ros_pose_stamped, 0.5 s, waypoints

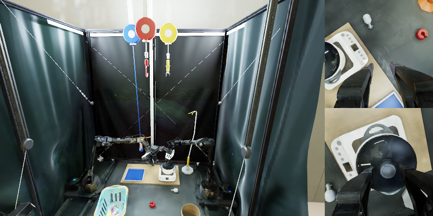R 239 -144 134, 11 25 -96, 96 -28 3, 41. L 104 -36 218, -27 -50 -82, -86 51 -3, 26. Camera -999 -168 1026, 96 6 -28, 6 -100 1
right_pose: {position: {x: 0.2389, y: -0.1445, z: 0.1342}, orientation: {x: -0.792, y: -0.595, z: -0.120, w: 0.069}}
right_gripper: {position: 0.0413}
left_pose: {position: {x: 0.1036, y: -0.0362, z: 0.2176}, orientation: {x: 0.469, y: -0.832, z: 0.159, w: 0.251}}
left_gripper: {position: 0.0255}

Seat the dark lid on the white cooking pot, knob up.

right_pose: {position: {x: 0.2388, y: -0.1501, z: 0.1294}, orientation: {x: -0.891, y: -0.432, z: -0.133, w: 0.044}}
right_gripper: {position: 0.0424}
left_pose: {position: {x: 0.1036, y: -0.0363, z: 0.2174}, orientation: {x: 0.469, y: -0.832, z: 0.159, w: 0.251}}
left_gripper: {position: 0.0264}
